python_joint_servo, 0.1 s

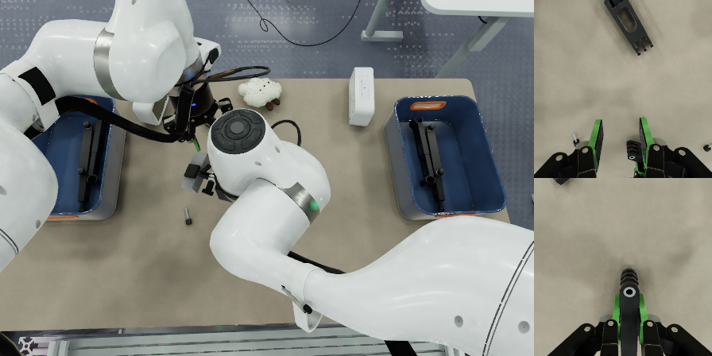R joints 23 27 21 -103 -10 125 -24, 471 12 30, -2 -1 -100, 96 -28 -2, 20. L joints -28 35 8 -77 -16 102 -33, 608 106 86, -21 -10 -97, 32 -95 2, 45. Camera 300 3 717, 33 -4 -94, -2 -100 3
right.servo_j([0.398, 0.470, 0.374, -1.800, -0.177, 2.185, -0.417])
right.gripper.move(0.020)
left.servo_j([-0.493, 0.604, 0.143, -1.349, -0.274, 1.774, -0.579])
left.gripper.move(0.045)

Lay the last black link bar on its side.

right.servo_j([0.407, 0.475, 0.374, -1.820, -0.186, 2.220, -0.409])
right.gripper.move(0.035)
left.servo_j([-0.548, 0.677, 0.215, -1.299, -0.249, 1.883, -0.905])
left.gripper.move(0.046)
